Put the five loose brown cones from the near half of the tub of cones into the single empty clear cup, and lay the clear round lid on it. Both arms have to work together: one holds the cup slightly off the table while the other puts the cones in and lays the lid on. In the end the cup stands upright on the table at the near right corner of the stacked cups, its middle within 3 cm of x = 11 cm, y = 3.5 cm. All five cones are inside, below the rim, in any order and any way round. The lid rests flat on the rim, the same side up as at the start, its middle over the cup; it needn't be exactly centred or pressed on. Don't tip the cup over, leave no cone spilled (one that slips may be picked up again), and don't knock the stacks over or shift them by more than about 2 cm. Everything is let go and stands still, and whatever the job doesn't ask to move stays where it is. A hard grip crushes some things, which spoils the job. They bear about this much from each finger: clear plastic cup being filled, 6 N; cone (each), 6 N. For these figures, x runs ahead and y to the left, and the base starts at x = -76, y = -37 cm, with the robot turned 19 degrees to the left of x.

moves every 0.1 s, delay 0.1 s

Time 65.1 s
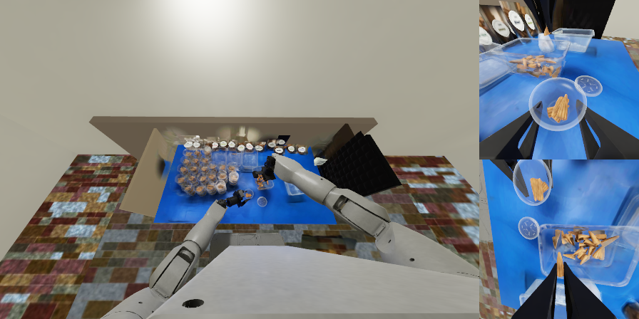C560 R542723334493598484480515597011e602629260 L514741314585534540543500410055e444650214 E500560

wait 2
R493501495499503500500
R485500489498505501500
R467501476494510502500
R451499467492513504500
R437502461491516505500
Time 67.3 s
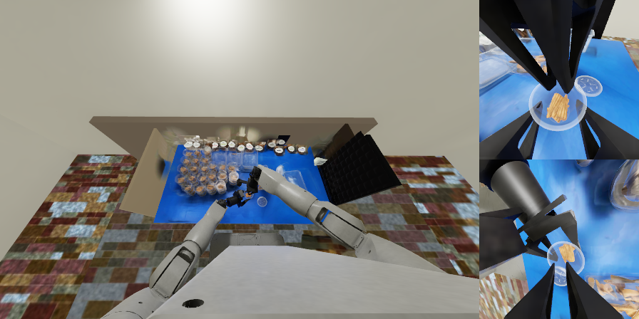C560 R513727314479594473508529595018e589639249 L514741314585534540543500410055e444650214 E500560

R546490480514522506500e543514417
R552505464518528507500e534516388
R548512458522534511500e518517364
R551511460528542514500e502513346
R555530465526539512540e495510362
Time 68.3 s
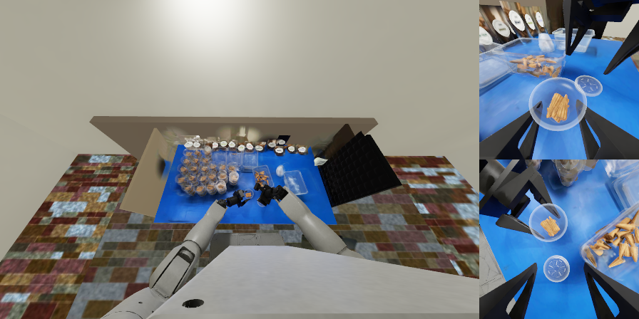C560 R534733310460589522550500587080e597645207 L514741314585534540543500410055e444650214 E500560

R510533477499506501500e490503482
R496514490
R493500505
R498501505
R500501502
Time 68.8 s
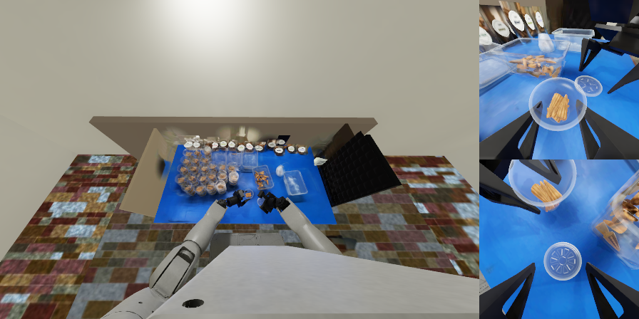C560 R538745303461588527557500582083e593646198 L514741314585534540543500410055e444650214 E500560

R501502500
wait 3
R500506501
R499509503
R498510504
R496508505
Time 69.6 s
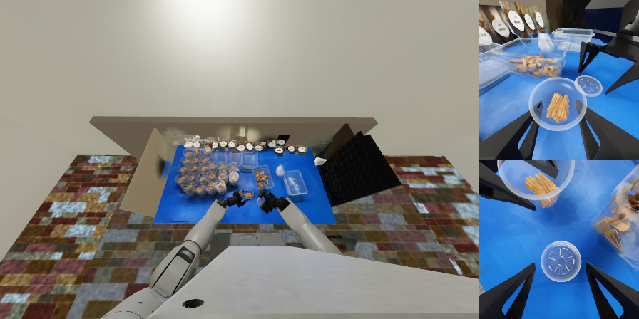C560 R539747303462588527557500582083e592647199 L514741314585534540543500410055e444650214 E500560

R497506504
R498505502
R499504501
R498503501
R498502501501499500483
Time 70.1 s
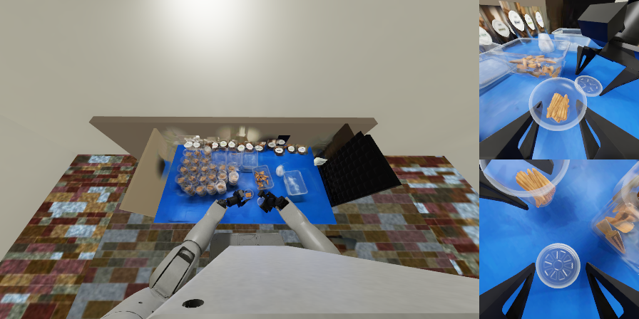C560 R539750305462588527557500582083e591647201 L514741314585534540543500410055e444650214 E500560

R498501501501499500483
R499501500500500500491
hold
hold
hold
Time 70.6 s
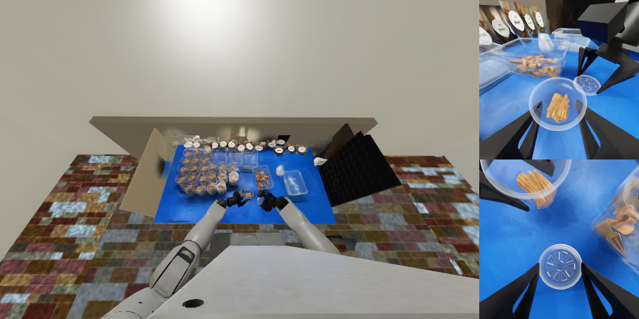C560 R538750305461588527557500582067e592647201 L514741314585534540543500410055e444650214 E500560

R499491501500497499500
R500482501500494499500
R501460501500486500500
R506445502501482499500
R502444510502476498500
R493452514502471498500
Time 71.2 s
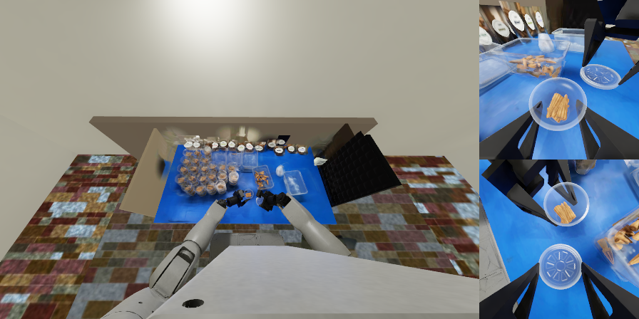C560 R534734302455588516538502593067e600644204 L514741314585534540543500410055e444650214 E500560

R480471520503471500500
R480486520503479500500
R478497518502481500500
R482501512500483500500
R475500513500480500500
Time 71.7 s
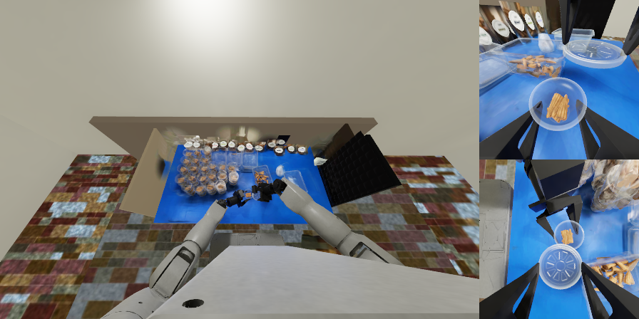C560 R525724308453588498496499600067e607641222 L514741314585534540543500410055e444650214 E500560

R481498512501486500500
R476497518502483500500
R483498512501487500500
R488503510500488499500
R488504509500489500500
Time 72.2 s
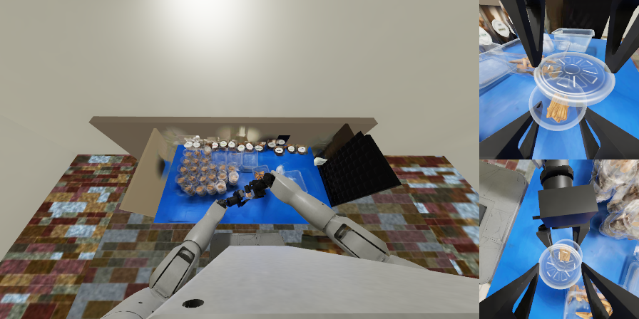C560 R515724312455588485468500595067e600641236 L514741314585534540543500410055e444650214 E500560

R493511505500493499500
R494511505
R498510501
R501510498
R501507498
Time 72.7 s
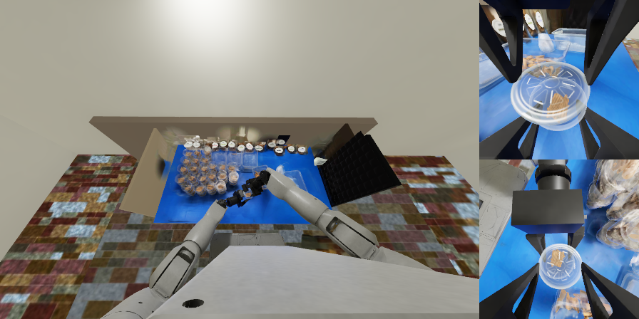C560 R512727315457588482461499592067e595641241 L514741314585534540543500410055e444650214 E500560

R500505499
R500503499
R500502499
R500502499
R500502499
R500502499
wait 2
R501505498
R501508497
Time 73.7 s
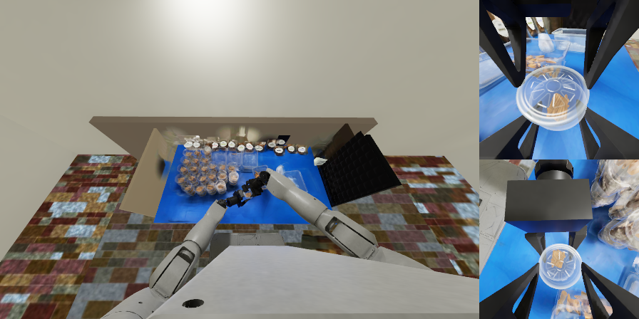C560 R512729315457588482461499592067e594641241 L514741314585534540543500410055e444650214 E500560

R501510497
R500509496
R500507498
R500506499
R500505499
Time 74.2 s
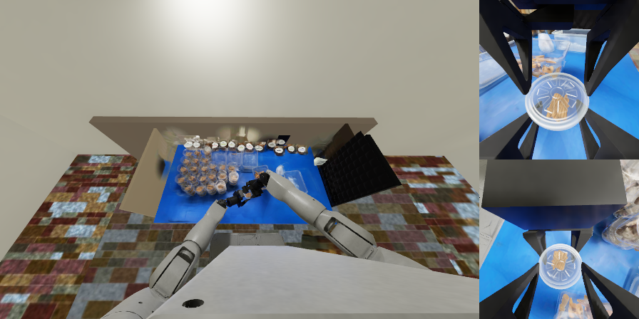C560 R513732314457588482461499592067e593641241 L514741314585534540543500410055e444650214 E500560

R500503499
R499502500500500500517
R499502500500500500517
R500501500500500500510
hold
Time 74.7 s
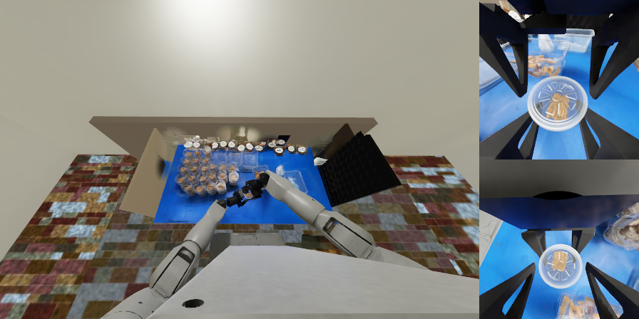C560 R513733313457588482461500592083e593641241 L514741314585534540543500410055e444650214 E500560

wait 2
R502497500
R502492501
R508482503
R515476506
R524476510
R529479513
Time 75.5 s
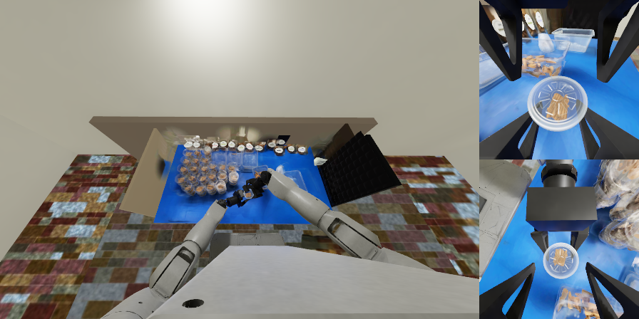C560 R515726314457588481460499592083e597640241 L514741314585534540543500410055e444650214 E500560

R523486509
R515490507
R506495504
R501498502
hold
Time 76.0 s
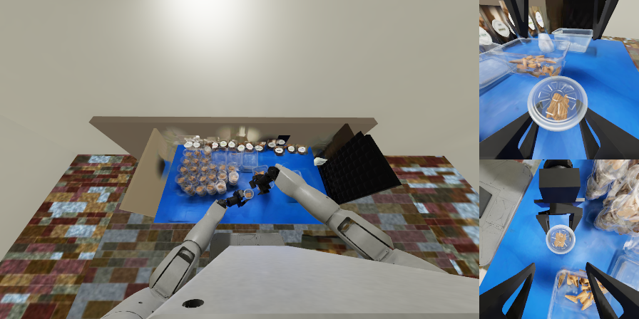C560 R523720318457589482461500592083e603638241 L514741314585534540543500410055e444650214 E500560

hold
L498501501500497500500
L496501501500495500500
L492502499499490500500
L488503500499486500500
L485503498499481500500
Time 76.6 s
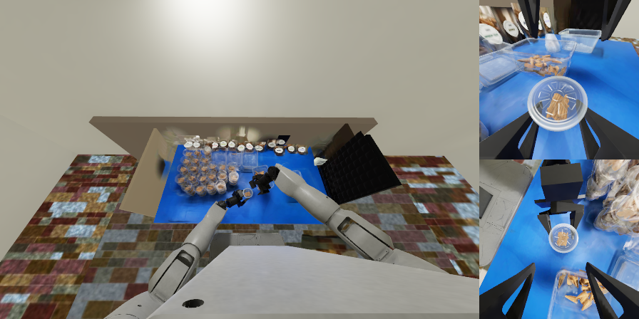C560 R523720318457589482461500592083e603638241 L511740315580534549552501415055e444650210 E500560

L485503497499479499500
L486502496499477499500
L485503497499477499500
L485502497499477499500
L485502498499477499500
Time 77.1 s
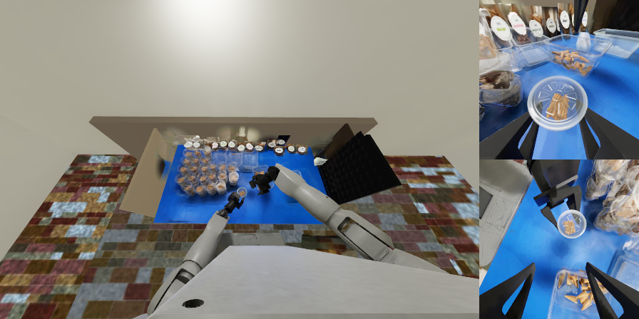C560 R523720318457589482461500592083e603638241 L501741317554534577581501442055e449650197 E500560

L485501499499476499500
L486501499499476499500
L488503500500478499500
L490504501500479499500
L491507502500485499500
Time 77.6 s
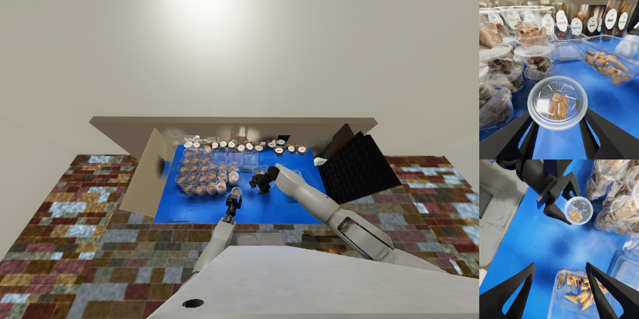C560 R523720318457589482461500592083e603638241 L491741318518534592598501481055e460649190 E500560

L494508504500491499500
L495510504499497500500e497503511
L491508508e491504513
L492505509
L495504506
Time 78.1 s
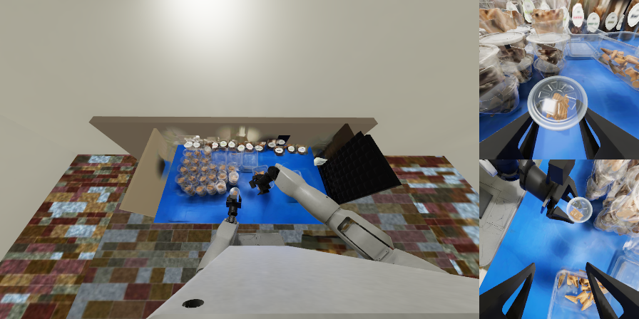C560 R523720318457589482461500592083e603638241 L488745319508535593600499492055e463649193 E500560

L498504503
L499503502
L499502502501500500523
L499501502501500500523e495502504
L500501502500500500513e495502503
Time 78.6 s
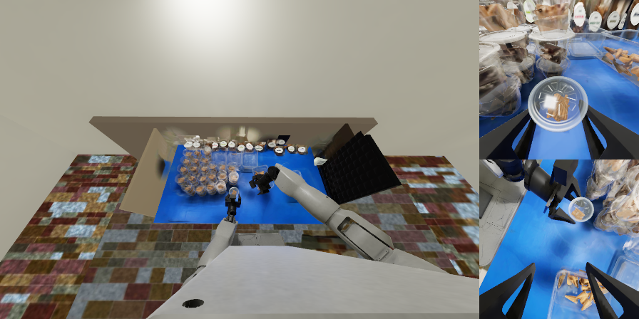C560 R523720318457589482461500592083e603638241 L487746320507535594600500492070e463650195 E500560

L499501502
L498501502
hold
hold
L500501498
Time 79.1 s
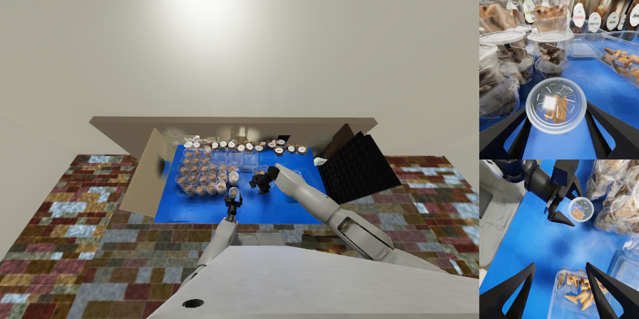C560 R523720318457589482461500592083e603638241 L488746320508534594600500492077e462650195 E500560

L499501495
L498500490
L499500485
L499502477
L498502473
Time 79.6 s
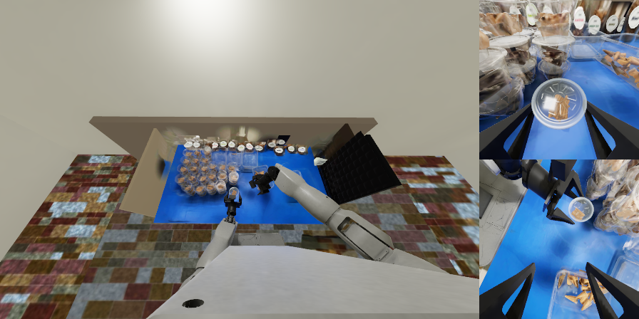C560 R523720318457589482461500592083e603638241 L487744318507534594600500492077e461649193 E500560

L498501475
L499501479e490498484
L501501486e491499490
L500501490
L499501495
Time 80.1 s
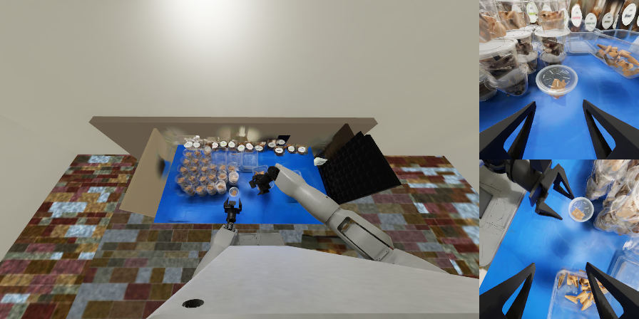C560 R523720318457589482461500592083e603638241 L487745309508535593600500491077e458648186 E500560

L500501497
L500501497
L500501498
L500501498
L500502497
L500501498
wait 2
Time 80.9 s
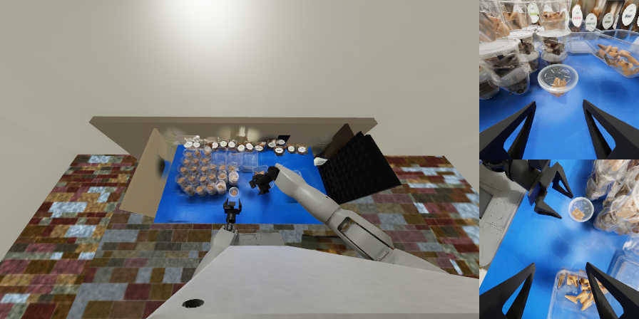C560 R523720318457589482461500592083e603638241 L486744308508535594600500492077e458648185 E500560

hold
hold
hold
hold
hold
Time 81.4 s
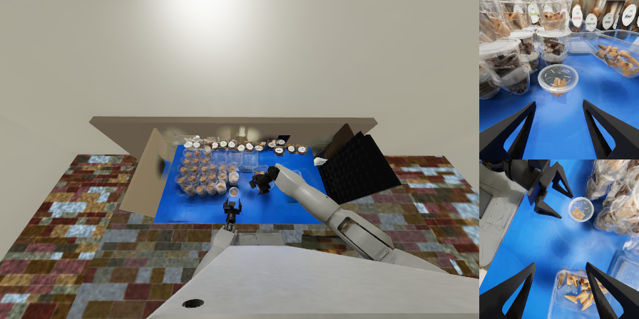C560 R523720318457589482461500592083e603638241 L486744308508535594600500492077e458648185 E500560

hold
hold
hold
hold
hold
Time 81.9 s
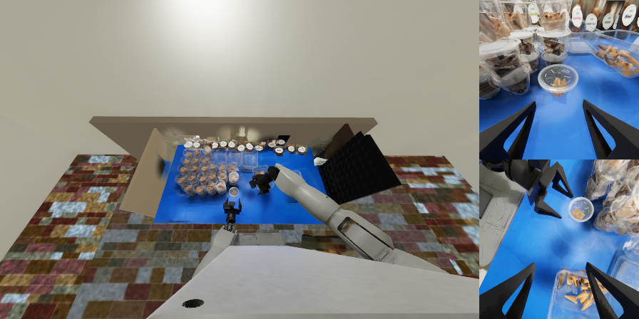C560 R523720318457589482461500592083e603638241 L486744308508535594600500492077e458648185 E500560

hold
hold
hold
hold
hold
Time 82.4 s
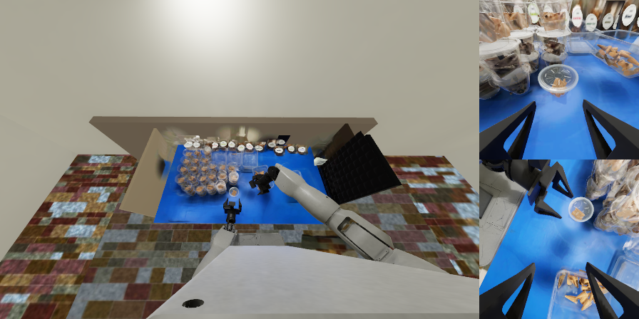C560 R523720318457589482461500592083e603638241 L486744308508535594600500492077e458648185 E500560

done
